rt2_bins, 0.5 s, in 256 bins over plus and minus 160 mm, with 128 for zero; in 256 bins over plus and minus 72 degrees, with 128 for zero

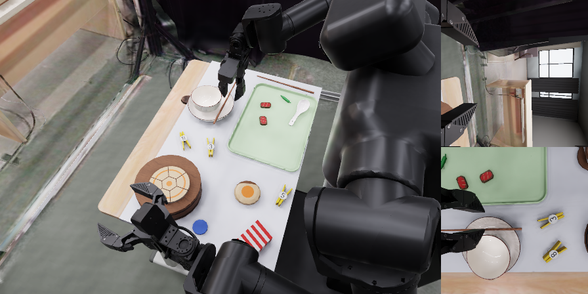R 379 -330 106, 7 -2 -100, 100 -3 7, 36. L 482 230 231, 95 -17 -28, -17 -99 0, 108. Camera 128 427 909, 21 -54 -82, -93 -36 0

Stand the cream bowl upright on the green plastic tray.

0 149 132 133 129 127 130 169 128 128 128 128 128 128 0
